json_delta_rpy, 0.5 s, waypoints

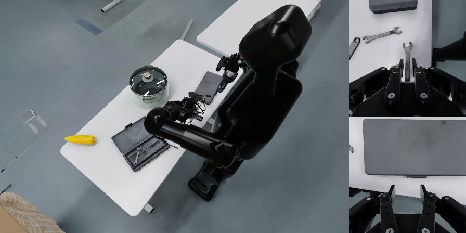R 270 -282 84, 20 5 -98, 25 -97 0, 49. L 274 -20 67, 5 -41 -91, -99 -12 0, 20. Camera -53 507 1113, 34 -37 -86, -75 -66 -1

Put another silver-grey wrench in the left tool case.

{"right": {"position": {"x": 75.8, "y": 163.3, "z": -17.9}, "rotation": {"roll": 2.7, "pitch": -9.7, "yaw": 7.7}, "grip": 0.57}, "left": {"position": {"x": 48.5, "y": 188.6, "z": 2.3}, "rotation": {"roll": 0.4, "pitch": 0.0, "yaw": 14.4}, "grip": 0.00}}
